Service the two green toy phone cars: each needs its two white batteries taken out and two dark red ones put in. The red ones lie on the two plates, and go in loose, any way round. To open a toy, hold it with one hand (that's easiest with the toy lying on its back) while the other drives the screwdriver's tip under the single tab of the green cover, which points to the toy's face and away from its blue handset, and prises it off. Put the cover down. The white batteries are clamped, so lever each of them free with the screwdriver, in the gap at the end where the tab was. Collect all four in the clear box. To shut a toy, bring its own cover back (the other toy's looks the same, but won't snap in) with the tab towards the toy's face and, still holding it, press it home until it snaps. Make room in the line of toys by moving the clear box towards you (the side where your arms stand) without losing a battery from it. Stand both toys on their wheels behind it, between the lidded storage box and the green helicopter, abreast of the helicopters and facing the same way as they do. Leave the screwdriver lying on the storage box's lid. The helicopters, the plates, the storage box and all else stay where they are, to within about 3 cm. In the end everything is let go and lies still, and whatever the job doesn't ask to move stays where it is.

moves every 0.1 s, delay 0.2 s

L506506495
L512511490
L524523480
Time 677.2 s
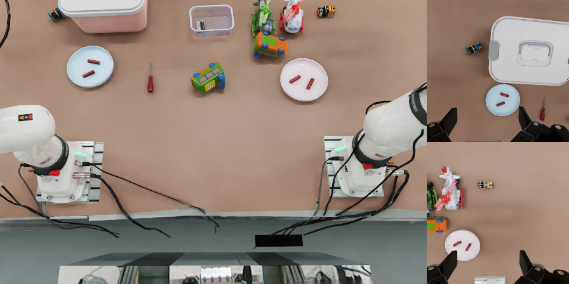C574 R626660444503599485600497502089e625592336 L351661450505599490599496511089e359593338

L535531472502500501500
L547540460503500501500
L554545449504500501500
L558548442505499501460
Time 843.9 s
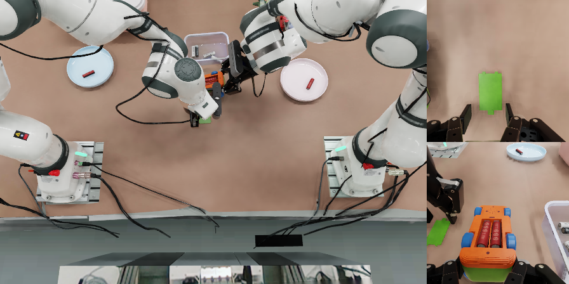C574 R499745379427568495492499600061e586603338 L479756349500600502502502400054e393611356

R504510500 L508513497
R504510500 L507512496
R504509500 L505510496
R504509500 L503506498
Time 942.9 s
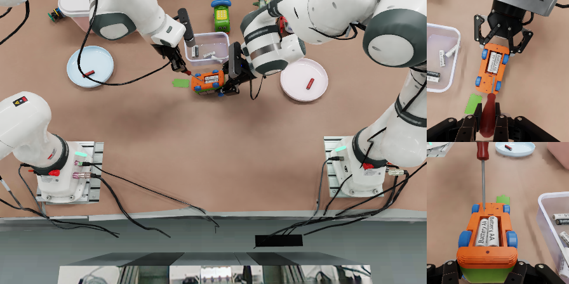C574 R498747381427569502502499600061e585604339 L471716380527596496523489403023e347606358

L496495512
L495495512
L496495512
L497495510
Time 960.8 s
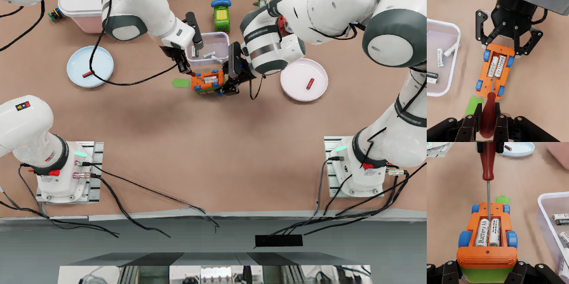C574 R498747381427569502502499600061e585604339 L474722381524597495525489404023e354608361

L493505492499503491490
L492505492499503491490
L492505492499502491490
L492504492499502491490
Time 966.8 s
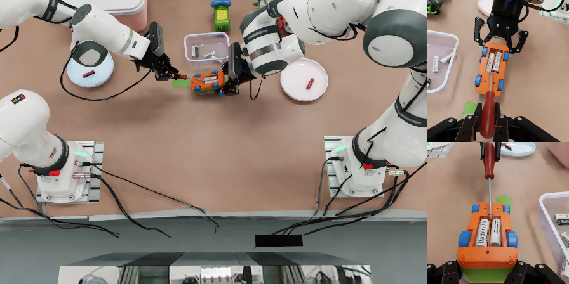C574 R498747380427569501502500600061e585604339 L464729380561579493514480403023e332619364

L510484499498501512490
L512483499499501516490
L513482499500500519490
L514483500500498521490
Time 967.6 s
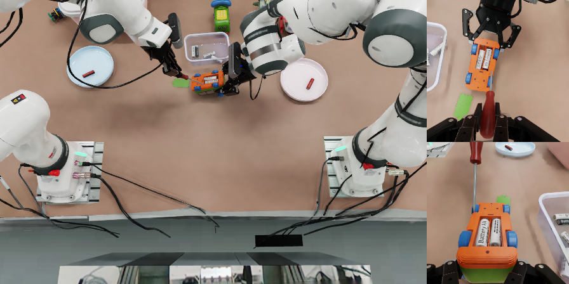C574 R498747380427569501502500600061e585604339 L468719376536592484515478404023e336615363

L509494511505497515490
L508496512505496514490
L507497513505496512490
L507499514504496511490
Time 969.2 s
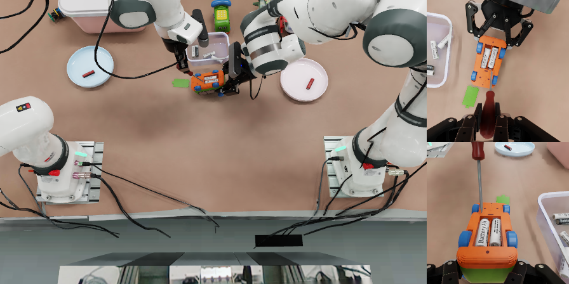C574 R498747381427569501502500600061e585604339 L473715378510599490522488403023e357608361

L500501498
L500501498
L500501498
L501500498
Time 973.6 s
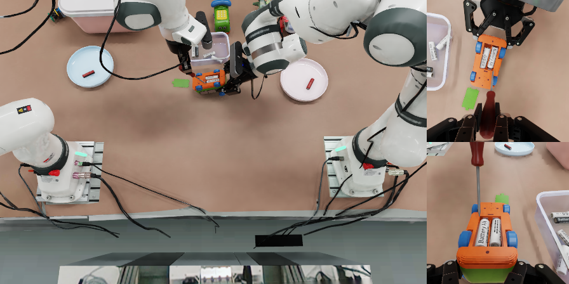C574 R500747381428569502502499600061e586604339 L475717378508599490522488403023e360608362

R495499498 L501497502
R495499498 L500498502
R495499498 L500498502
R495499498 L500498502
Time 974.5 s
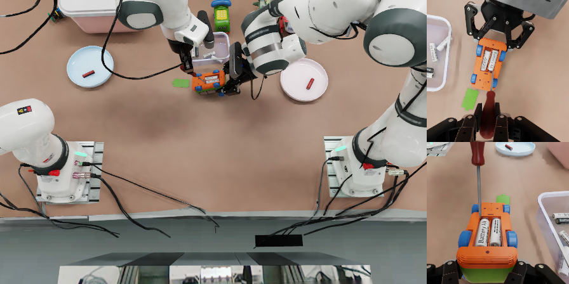C574 R499747381428569501501499600061e585604339 L476716378508599490523489403023e361608362

R499500503 L499501502
R500500503 L499501502
R500500503 L499501502
R500500503
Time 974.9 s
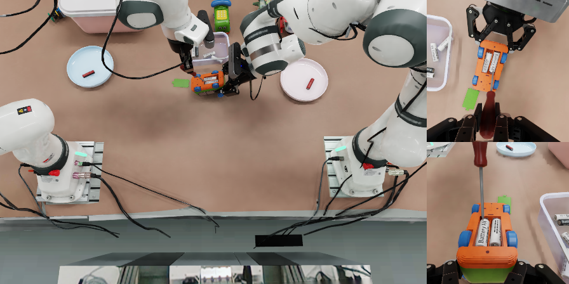C574 R498747380427569501501500600061e585604339 L476716379508599491523489403023e361608362

R501500502
R501500502
R501500502
R501500502
R501500502
R501500502 L498499499500499501490
R502500502 L497499498499499502490
R502500502 L496499498
R501500502 L496499497
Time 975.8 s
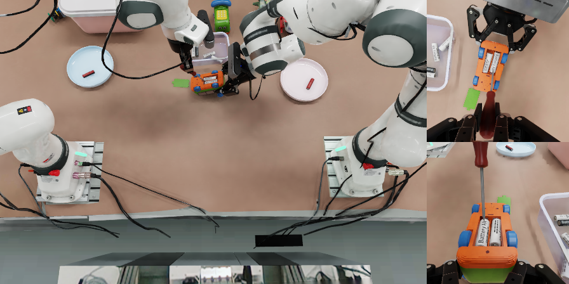C574 R498747380427569501501500600061e585604339 L476716379507599491524490403023e361608362

R501500502 L496499496
R501500502 L495499496
L496499496
L496499496
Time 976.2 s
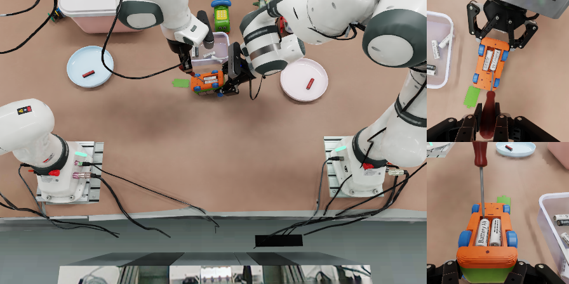C574 R498747380427569501501500600061e585604339 L475717379506599491524490403023e361608362

L496499496
L496499496
L496499496
L496499496
L497499496
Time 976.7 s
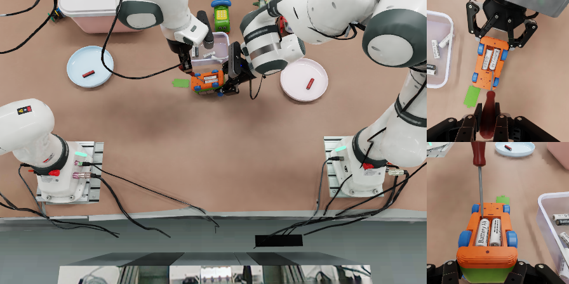C574 R498747381427569501502500600061e585604339 L474717379506599491524490403023e361608362

L499499497
L501499498
L502499498
L502500499
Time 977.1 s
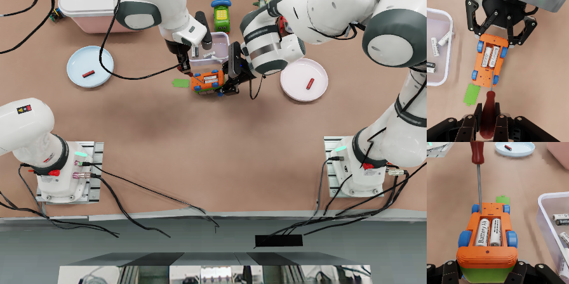C574 R498747381427569501502500600061e585604339 L473717378505599491524490403023e360607361

hold
hold
hold
hold
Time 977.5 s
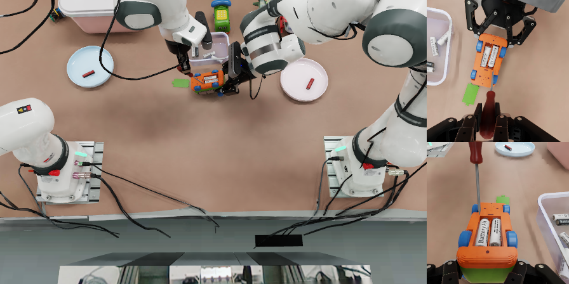C574 R498747381427569501502500600061e585604339 L473716378506599490525489404023e360607361

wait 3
L501500501
L500500502501501499490
L500501502501501498490
L499501503502501497490
L498503503502501498490
L497504504
L497504504
L499504504
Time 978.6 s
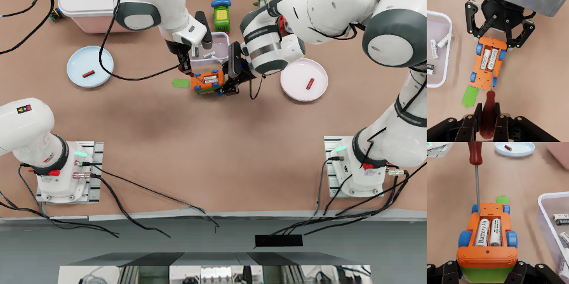C574 R498747381427569501502500600061e585604339 L474716378507599491525489404023e360607361

L500504505
L501504504
L502505504
L502505503
L503506504
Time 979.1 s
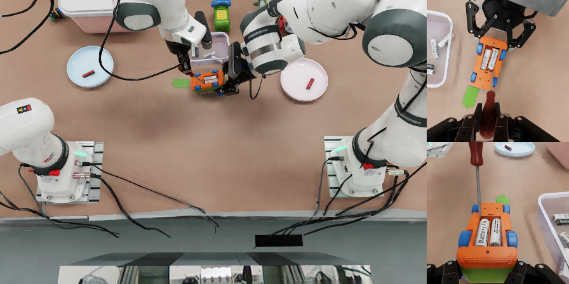C574 R498747381427569501502500600061e585604339 L474717378508599491525489404023e360607361

L503507504
L504509505
L504509505
L504509505
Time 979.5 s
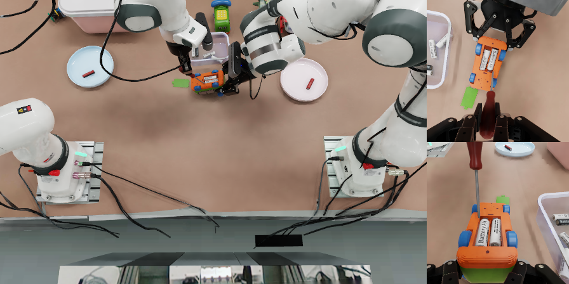C574 R498747381427569501502500600061e585604339 L475718378508599490525489404023e361607361

L504509506
L503507506
L503506506
L502506506
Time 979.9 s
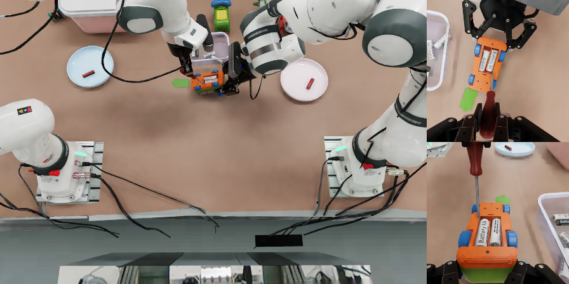C574 R498747381427569502502499600061e585604339 L475720377508599490525488404023e362607361

L502506506
L502506506
L502506506
L502505506
L502505506
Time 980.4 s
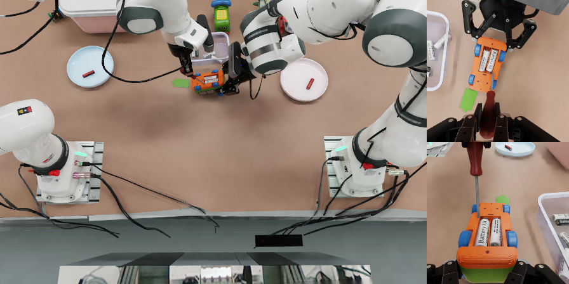C574 R498747381427569502501499600061e585604339 L475720377508599491524489404023e362607361

L502505506
L502505506
L502505506
L502505506
L502505506
L501503504
L501501502
L500499501501500501490
L499498500
L497497500
L496497500
L495497501
L495497502
L495497503
L495497504
L496498504
L497500505
L498501505
L499503505
L500504504
L502506504
L502506504
L501506504
L501506504
L501505504
L501505504
L501505504
L501505504
L501505504
L501505504
L501505504
L501505504
L501505504
L501505504
L500502502
L499498501
L497494500501501502490
L496491499
L493488500
L491485501
L491485503
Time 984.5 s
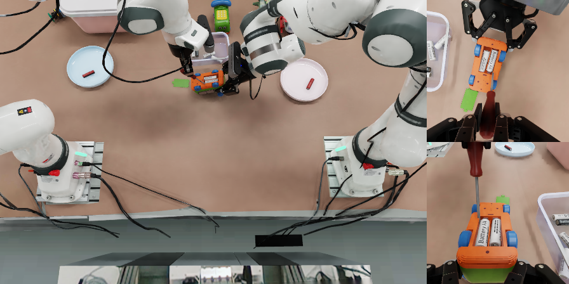C574 R498747381427569502502500600061e585604339 L476720377507599491524490403023e362607361

L490487505
L491493504
L493496503
L495498502
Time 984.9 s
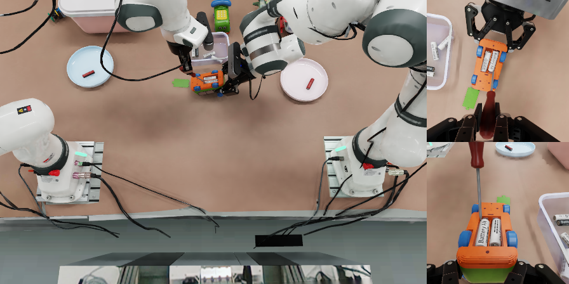C574 R498747380427569501502500600061e585604339 L475717378508599492524491403023e361607360

L496500501
L496500501
L496500501
L496499501
L496499501
L497499501
L499498501
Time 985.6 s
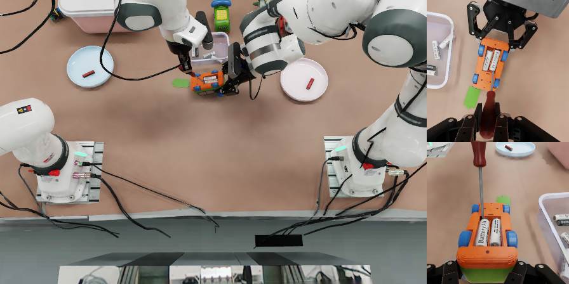C574 R498747380427569501502500600061e585604339 L474717378507599492524491403023e361607360

L500498501
L501498500
hold
hold
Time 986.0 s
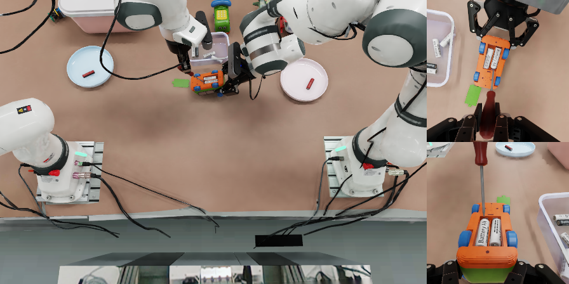C574 R498747380427569501502500600061e585604339 L474717379506600492524491403023e361607360

hold
hold
hold
hold
hold
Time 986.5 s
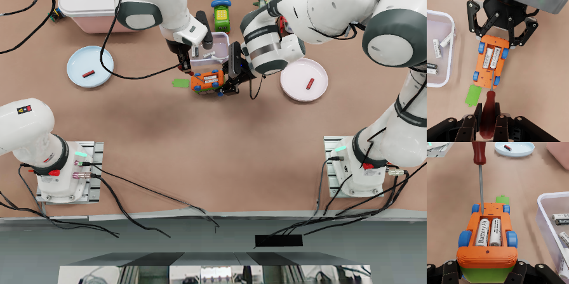C574 R498747381427569502502500600061e585604339 L474717379505600492523491403023e361607360

hold
L500500499499500500490
L500499499499500501490
L501499500498500502490
L502499500498500503490
L503499499498500503490
L503501499498500503490
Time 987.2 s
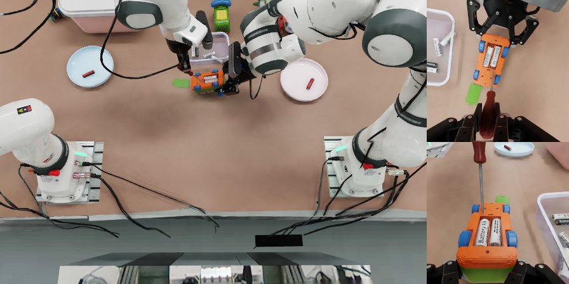C574 R498747381427569502502500600061e585604339 L473716379504600492523492403023e361607360

L503503500498499502490
L503504501498499502490
L503505501
L503506500
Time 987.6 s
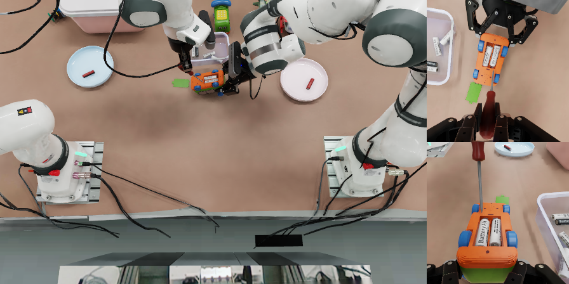C574 R498747381427569502502500600061e585604339 L474715379501600492523492403023e363607361

L503507500
L503509499
L504510500
L505510500
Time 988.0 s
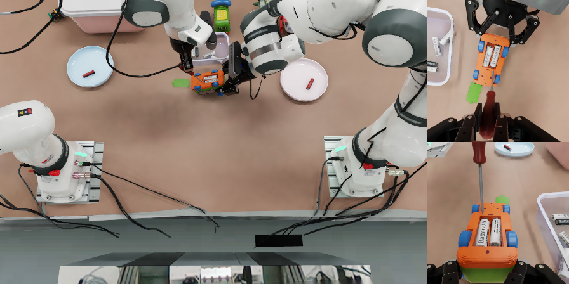C574 R498747381427569502502500600061e585604339 L474716379500600492523492403023e365607361

L506511500
L507514500
L508515500
L508517500
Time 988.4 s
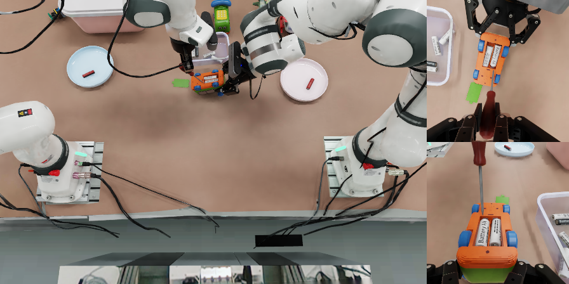C574 R498747381427569502502500600061e585604339 L474717379499600492523492403023e366607361

L508517499498499498490
L508517499498498498490
L507517499498498498490
L507517499498498498490
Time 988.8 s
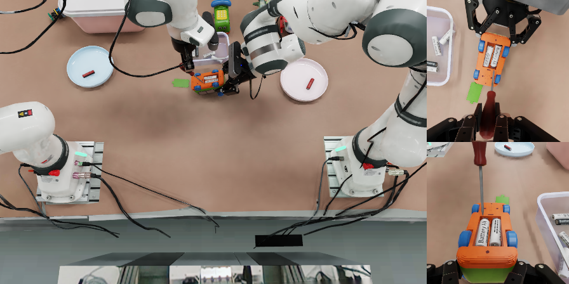C574 R498747381427569502502500600061e585604339 L475717379497600492523493403023e366607361

L507517499498498497490
L507517498498498497490
L507517498498498497490
L507517498498498497490
L507517498498498497490
L507517498498498497490
L507517498498498497490
L507517498498498497490
L507517498498498497490
L506513498498498497490
L504509497499498497490
L503506497499498496490
L501502497500497496490
L502501497500497496490
L502501497500497496490
R502500502 L501503497500497497490
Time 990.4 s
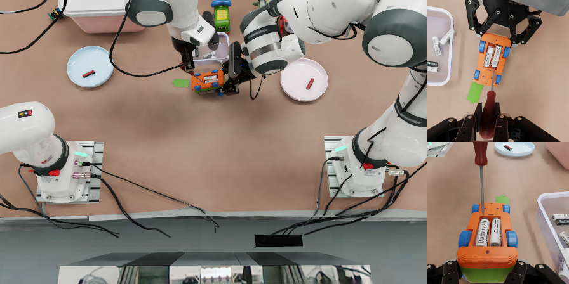C574 R498747381427569501501500600061e585604339 L475716380498600492523493403023e367607361

R504500505 L500504497499498497490
R504500506 L500506497499498497490
R504500506 L501507497499498497490
R504500506 L501508496499498497490
R503500505 L502509497499498497490
R502500503 L502511497499498497490
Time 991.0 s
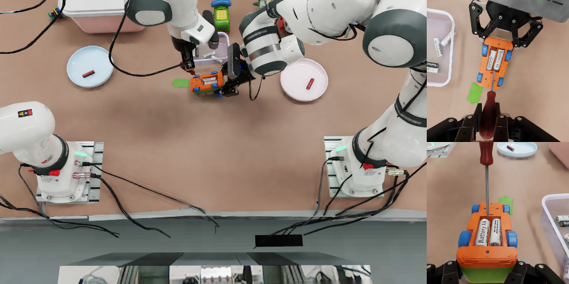C574 R498747380427569501501500600061e585604339 L475716380498600492523493403023e366607361

L503513497499498497490
L503514497499498496490
L504515497500498496490
L504515498500498496490
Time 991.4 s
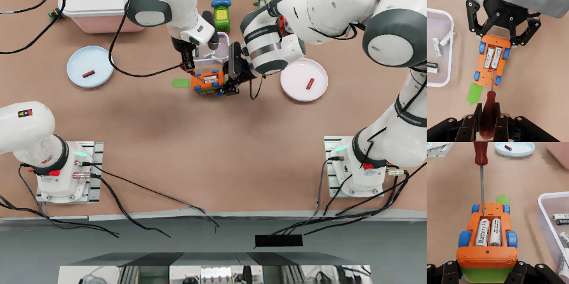C574 R498747381427569501502500600061e585604339 L475716380499600492523493403023e366607361

L504515498500498497490
L504513499500498497490
L504511499500498497490
L504510499500498497490
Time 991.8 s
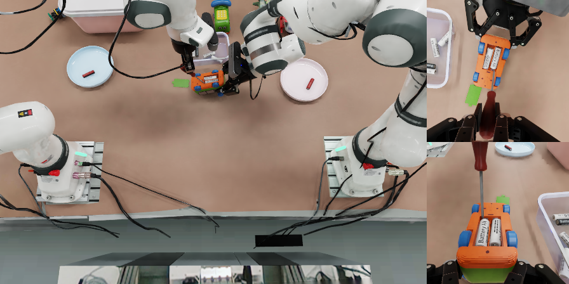C574 R498747381427569501502500600061e585604339 L475718379500600491523492403023e366608362

L504510499501498497490
L504509499501498498490
L502508499
L501506499
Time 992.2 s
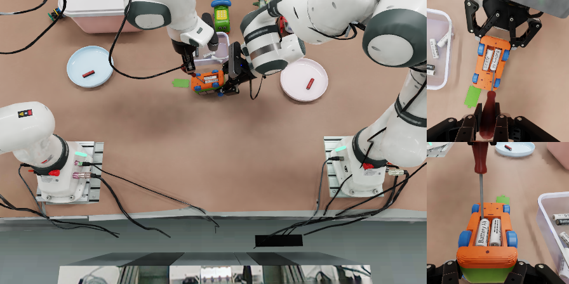C574 R498747381427569501502500600061e585604339 L476719379501600491524491403023e366608362

L501503500
hold
hold
hold
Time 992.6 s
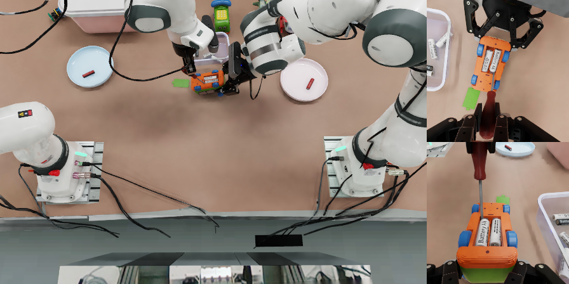C574 R498747381427569502502500600061e585604339 L476721379502600492525491404023e366609363

L499501501500500497490
L497502500500500495490
L496503500500500494490
L494504499500500492490
L494504499500500492490
L494504499500500492490
L494504499499500492490
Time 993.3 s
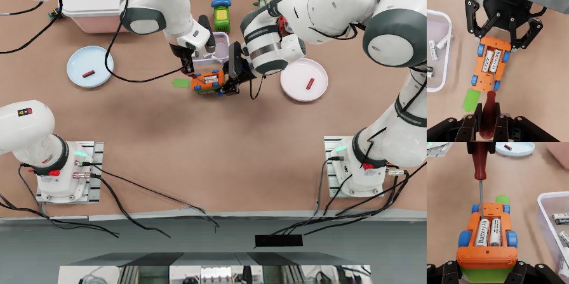C574 R499747381428569502502499600061e585604339 L476721379507599492525491404023e363608362

L494504499499501492490
L494504499499501492490
L494504499499501492490
L494505499499501492490
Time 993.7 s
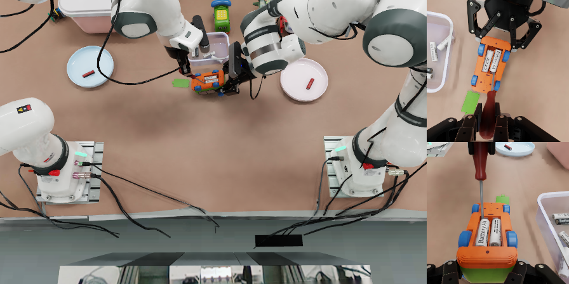C574 R499747381428569502502499600061e585604339 L474722379514599493525489404023e358608362

L494505499499502492490
L494505499499502492490
L493505499499502492490
L493506499499502492490
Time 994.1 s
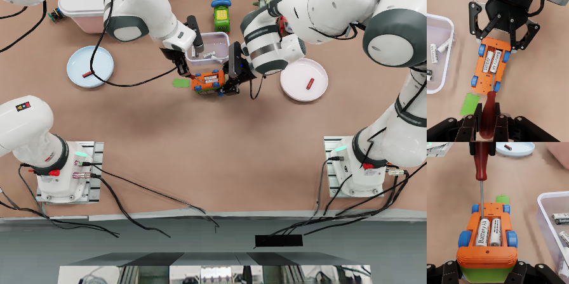C574 R499747381428569502502499600061e585604339 L473723379521597493524488404023e354609362

L493506499499502493490
L493506498499502493490
L492507498499503493490
L492508498499503493490
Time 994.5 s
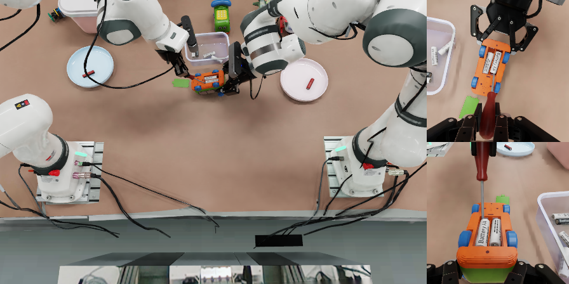C574 R499747381428569502502499600061e585604339 L473724379529596493524486404023e349610363

L491509498499503493490
L490510498499503494490
L490511498499503494490
L489512497499503494490
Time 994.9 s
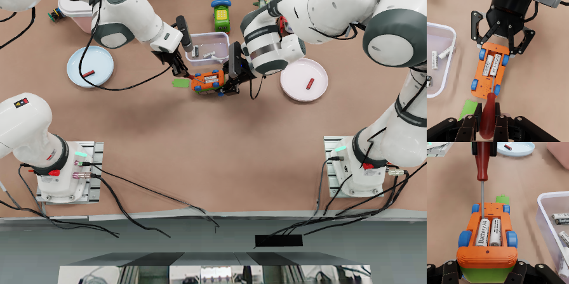C574 R499747381428569502502499600061e585604339 L472724379536593494522485404023e346611363

L489513497499503494490
L489513497499503495490
L489514497499503495490
L490514497499503495490
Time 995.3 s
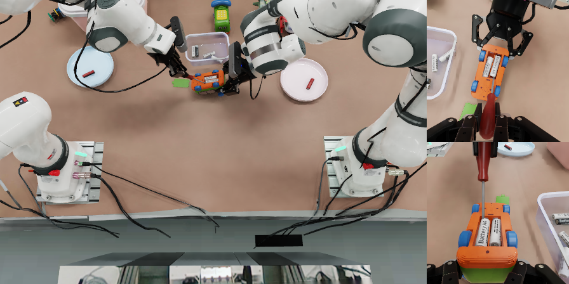C574 R499747381428569502502499600061e585604339 L471725379544590494521483404023e342613363

L490514496499503495490
L490513496499502496490
L491510498499502496490
R503500506 L493507501500502498490
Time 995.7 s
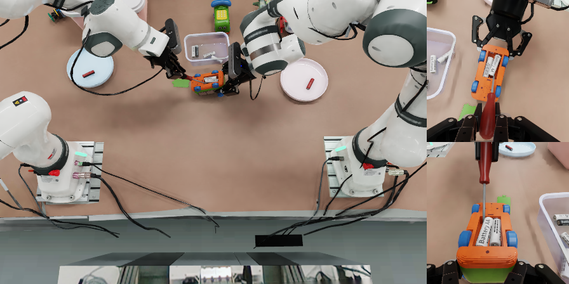C574 R498747380427569501501500600061e585604339 L470727379550587493519481404023e340614364

R503500506 L495504502
R503500506 L495502502
R503500506 L495502502
R503500506 L495502503
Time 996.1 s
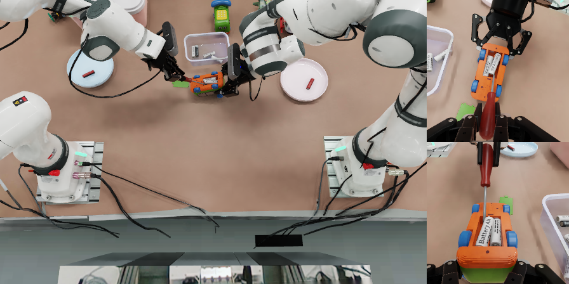C574 R498747379427569501501500600061e585604339 L469729378552585492519479404023e339616365

R503500506 L495502503
R502500505 L496502503
R501500503 L496501502
L497501501
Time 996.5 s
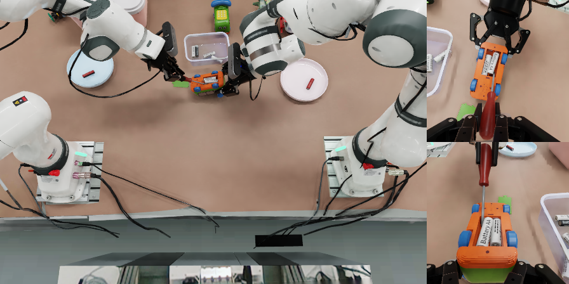C574 R498747380427569501501500600061e585604339 L469729378552585492517480403023e339616365

L498501500
L498501499
hold
hold
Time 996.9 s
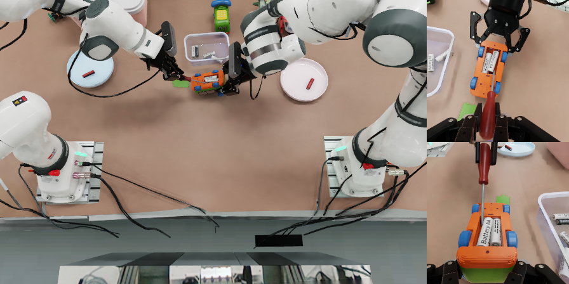C574 R498747381427569502502499600061e585604339 L468729379552585492517481403023e338616365

hold
hold
L501498499500500505490
L503495499500500509490
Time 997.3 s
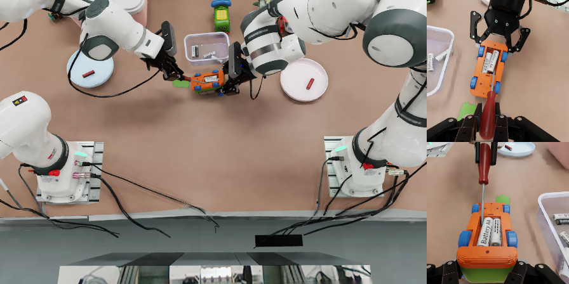C574 R498747381427569502502499600061e585604339 L468729379552585492517480403023e338616365

L506491501501500513490
L510487505502499515490
L513486507503499516490
L516486507503499516490
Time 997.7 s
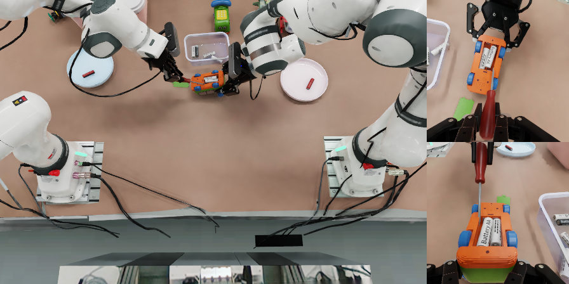C574 R498747380427569501501500600061e585604339 L468729377545589489518479404023e339615365

R501500502 L518487508504498516490
R501500502 L518488507505498516490
R501500502 L518488508505497515490
R501500502 L518487508505497515490
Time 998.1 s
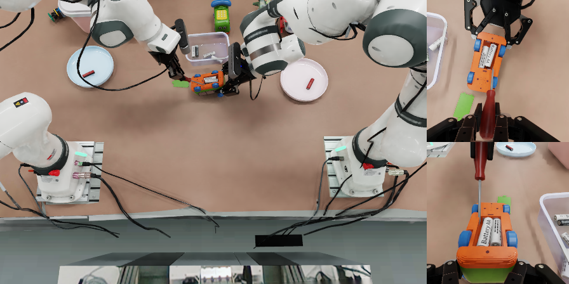C574 R498747380427569501501500600061e585604339 L469726377530594487519481404023e345613365

R501500502 L518487509505497514490
R501500502 L517487509505497513490
R501500502 L516490511505497510490
R501500502 L514492513505497507490
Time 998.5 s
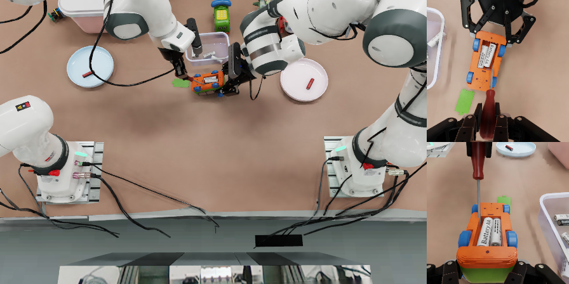C574 R498747380427569501501500600061e585604339 L472724376516598487521484404023e353611365

L512494515505497505490
L510494515504497503490
L508494514504497502490
L508494513504497502490
